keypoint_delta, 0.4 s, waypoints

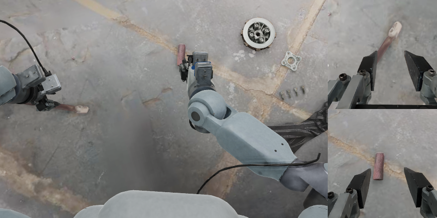R 89 1306 427, -6 73 68, 100 5 4, 47. L -323 1280 296, 25 96 11, 44 -1 -90, 37. Camera 1442, 0 98 20, 100 0 0

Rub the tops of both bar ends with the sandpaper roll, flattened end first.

R470593527510454542500465531 L329559557466499453528502454
